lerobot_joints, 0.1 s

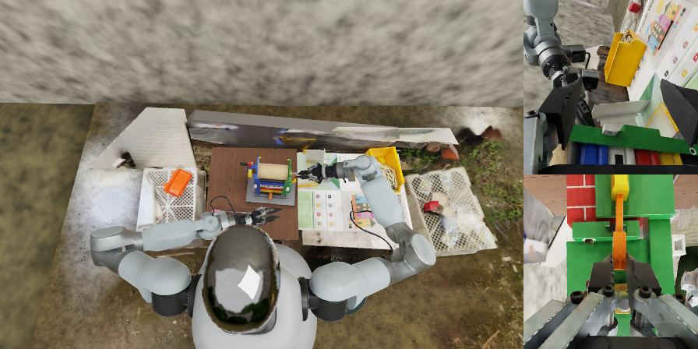R joints -22 29 -19 82 -140 1 70, 451 -175 209, 3 86 -50, -100 7 6, 10. L joints 25 -34 59 -118 38 -7 -14, 277 -97 223, 26 -96 -13, -28 6 -96, 63. Camera 63 -34 1337, 33 1 -94, 3 -100 0
{"right_j1.pos": -21.6, "right_j2.pos": 29.2, "right_j3.pos": -19.0, "right_j4.pos": 82.0, "right_j5.pos": -139.8, "right_j6.pos": 1.1, "right_j7.pos": 70.3, "right_grip.pos": 10, "left_j1.pos": 24.5, "left_j2.pos": -33.5, "left_j3.pos": 58.6, "left_j4.pos": -117.9, "left_j5.pos": 38.2, "left_j6.pos": -6.9, "left_j7.pos": -13.7, "left_grip.pos": 68}

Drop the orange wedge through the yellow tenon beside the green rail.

{"right_j1.pos": -23.3, "right_j2.pos": 27.8, "right_j3.pos": -18.7, "right_j4.pos": 83.9, "right_j5.pos": -140.1, "right_j6.pos": -1.5, "right_j7.pos": 67.8, "right_grip.pos": 0, "left_j1.pos": 24.5, "left_j2.pos": -33.5, "left_j3.pos": 58.6, "left_j4.pos": -117.9, "left_j5.pos": 38.2, "left_j6.pos": -6.9, "left_j7.pos": -13.7, "left_grip.pos": 69}
